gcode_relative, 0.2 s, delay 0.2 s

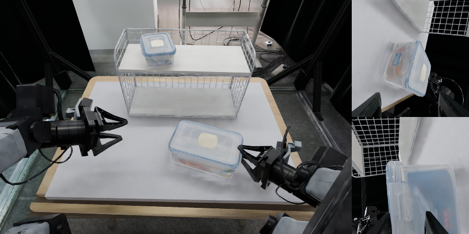R 226 -207 79, 70 67 -24, -20 -14 -97, 32. L 248 121 147, 43 -79 -45, 23 -38 89, 55. Camera -72 -27 565, 66 1 -75, 1 -100 0

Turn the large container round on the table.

T1 G91 G1 X1.8 Y0.3 Z0.2 A-0.6 B-0.3 C0.8 S0.0
T2 G91 G1 X0.0 Y0.0 Z0.0 A0.0 B0.0 C0.0 S53.5
